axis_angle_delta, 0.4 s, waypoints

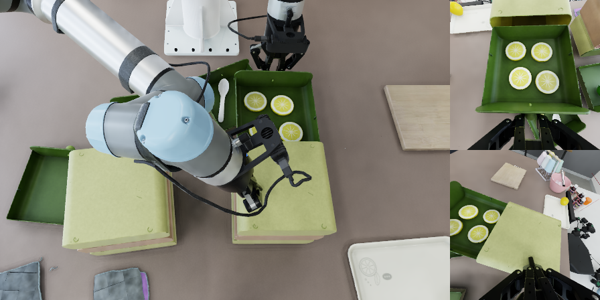R 685 104 241, 2 46 -89, 95 27 16, 0. L 361 185 184, 22 -1 -98, -5 -100 0, 24. Camera 850 8 806, -41 6 -91, 5 100 4

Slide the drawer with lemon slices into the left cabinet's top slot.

right position: 0.0 0.0 0.0
left position: 13.9 -0.7 -0.1; rotation: -0.84 -0.15 -0.51 0.1; gripper: 0.0
